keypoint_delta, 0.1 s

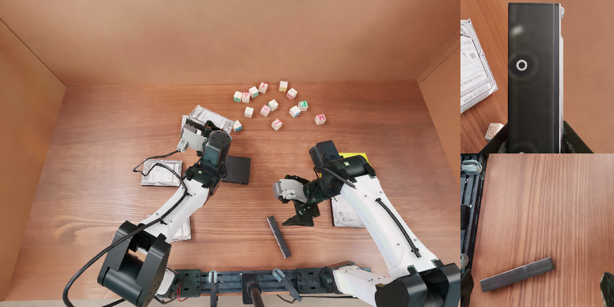R 152 707 128, -60 77 -20, -6 21 98, 91. L -69 690 379, -15 39 91, 33 -85 41, 26. Camera 881, 0 92 38, 100 0 0

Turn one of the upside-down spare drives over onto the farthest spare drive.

R500500500500499496500501504 L491502537467511487489470509
